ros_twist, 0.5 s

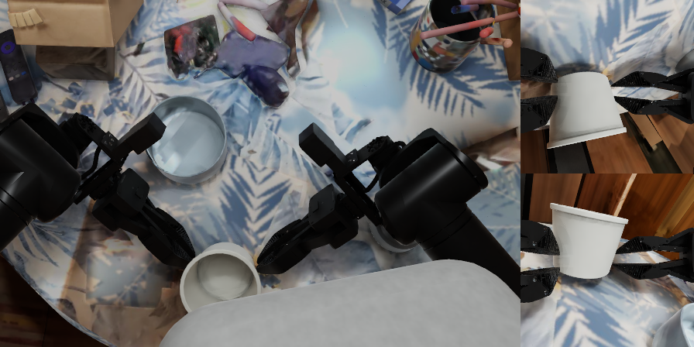R 204 37 43, -53 70 -48, 66 -3 -75, 15. L 205 156 44, -53 -70 -48, -66 -3 75, 15. Camera 156 38 894, 22 2 -98, 8 -100 0

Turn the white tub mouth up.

right_twist: {linear: {x: 0.011, y: 0.001, z: -0.011}, angular: {x: 0.00, y: -0.13, z: 0.00}}
right_gripper: {position: 0.014}
left_twist: {linear: {x: 0.010, y: 0.000, z: -0.011}, angular: {x: 0.00, y: -0.13, z: -0.01}}
left_gripper: {position: 0.014}
